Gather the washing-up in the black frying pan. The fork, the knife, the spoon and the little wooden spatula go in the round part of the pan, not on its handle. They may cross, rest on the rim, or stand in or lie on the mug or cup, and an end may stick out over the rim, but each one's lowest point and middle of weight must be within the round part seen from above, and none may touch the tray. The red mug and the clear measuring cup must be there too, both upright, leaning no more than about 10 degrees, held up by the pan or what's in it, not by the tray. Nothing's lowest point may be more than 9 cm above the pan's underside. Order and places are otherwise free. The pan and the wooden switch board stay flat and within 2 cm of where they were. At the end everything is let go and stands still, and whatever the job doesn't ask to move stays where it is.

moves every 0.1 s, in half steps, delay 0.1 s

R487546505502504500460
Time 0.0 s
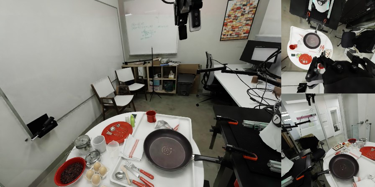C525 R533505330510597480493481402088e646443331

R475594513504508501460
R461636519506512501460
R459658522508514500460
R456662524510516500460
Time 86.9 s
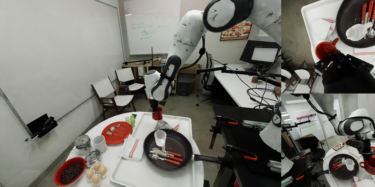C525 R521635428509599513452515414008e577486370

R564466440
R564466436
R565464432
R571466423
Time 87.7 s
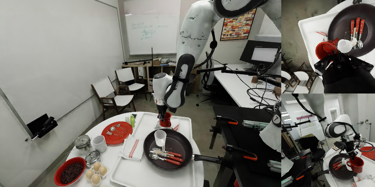C525 R532635408509599513452516414008e578477361

R555468440
R550472435
R547476430
R548480418
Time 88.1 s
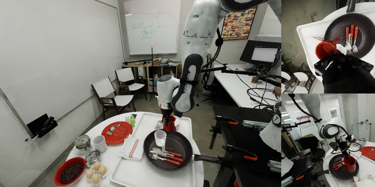C525 R537635399510599513452516414008e577475356

R542478437
R533492437
R524506442
R521518439
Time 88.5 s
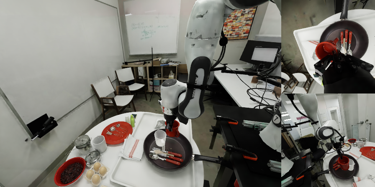C525 R540637387510599513453517413008e575475349

R520544455
R519566475
R518576493502504502492
R511562504501506504492
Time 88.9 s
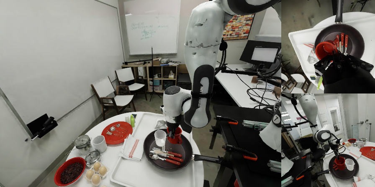C525 R542645379510599514454517413008e571480346

R502554509501506504492
R498544510501506504492
R496538509501506504492
R496532509501506506492
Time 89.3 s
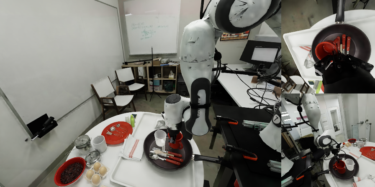C525 R542654379511598514453518413008e567488347

R498526510501506506492
R500518508501504506492
R500514508499504506492
R500510508499506504492
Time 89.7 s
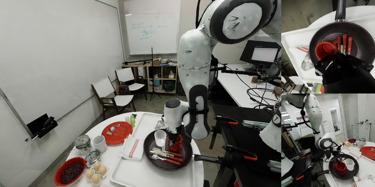C525 R542659379510598515454518413008e564493347

R500510508499506504492
R500508510501506504492
R502504511501506504492
R502498509499506506492
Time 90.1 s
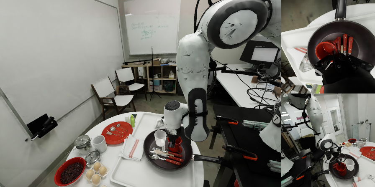C525 R542661379510598515453518413008e563496347

R502498509499506504492
R502498509499504504492
R502498509499504504492
R502498509499504504492
R502498509499504504492
R502498509499504504492
R504498509499504504492
R504498509499504504537
R504498509499504504537
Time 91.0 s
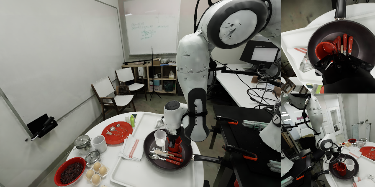C525 R542662380510598514453517414009e563496347

R505498507499504504536
R503496507501504504527
R503494505500502502519
R502492502500500502510
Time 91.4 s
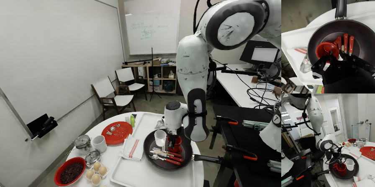C525 R542662380509599514451517414043e563496348

R502492502
R502492502
R502492502
R502492502
R502492502
R502492500
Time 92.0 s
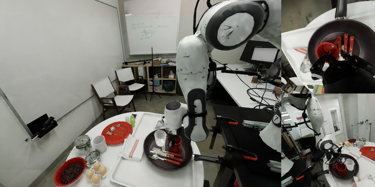C525 R542662381509599514451517414045e563497348

R502492500
R504492499
R504492499
R504492499
R500450492
R497406485
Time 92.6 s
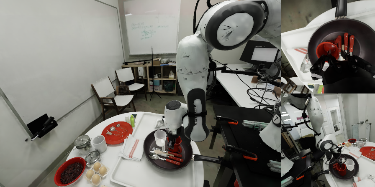C525 R541662381508599514451517415045e564494348

R496366479
R499340473
R508340471
R516352473501498494500
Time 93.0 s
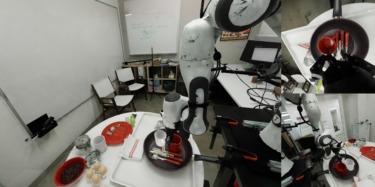C525 R537649379506599514450515415045e569485347

R521380476501498494500
R526406481501498494500
R528440485502498492500
R526464491502498492500
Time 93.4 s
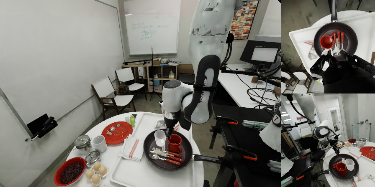C525 R536633377505599514450515415045e577471343

R524478495501498494500
R521486498501498494500
R519486498501498494500
R515486499
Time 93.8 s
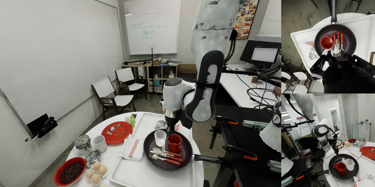C525 R537631376506599514450515415045e579469342

R515486499
R515486499
R515486499
R515486499
R515486499
R513486499
R509488498
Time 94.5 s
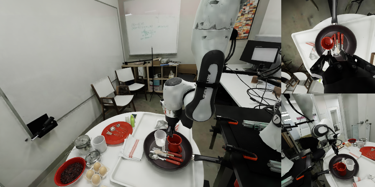C525 R539631376508599514450516415045e580468342

R504492499
R502496500
hold
hold
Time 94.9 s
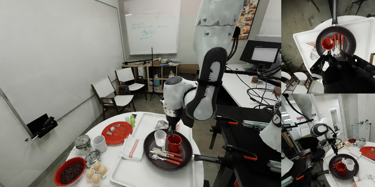C525 R539629376508599514451516414045e581467341

hold
hold
hold
hold
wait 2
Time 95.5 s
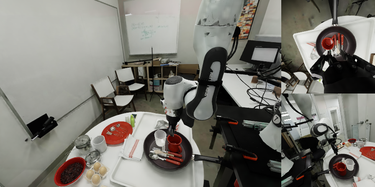C525 R539629376508599514452517414045e581467341

hold
hold
hold
hold
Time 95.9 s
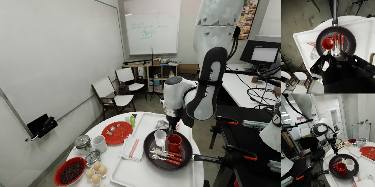C525 R539629376508599514452517414045e581467341

hold
hold
hold
hold
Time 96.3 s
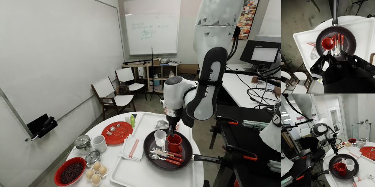C525 R540629376509599514452517414045e581467341

hold
hold
hold
hold
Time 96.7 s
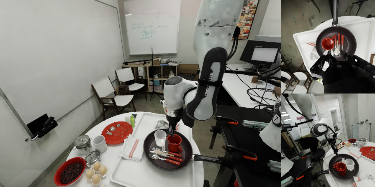C525 R540629376509599514452517414045e581467341

done
